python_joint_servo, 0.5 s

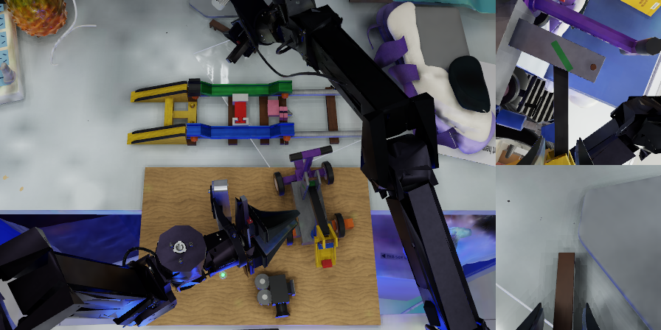R joints 20 154 134 -22 -26 -23, 608 -1 24, 46 63 -63, 81 -58 1, 22. L joints -60 104 28 69 6 -110, 211 -80 104, 42 -90 -12, 40 6 92, 19. Camera -5 -2 855, 37 -2 -93, -4 -100 1
right.servo_j([0.354, 2.686, 2.338, -0.378, -0.457, -0.398])
right.gripper.move(0.022)
left.servo_j([-1.044, 1.815, 0.482, 1.208, 0.101, -1.912])
left.gripper.move(0.019)

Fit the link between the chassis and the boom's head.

right.servo_j([0.359, 2.708, 2.353, -0.390, -0.440, -0.399])
right.gripper.move(0.000)
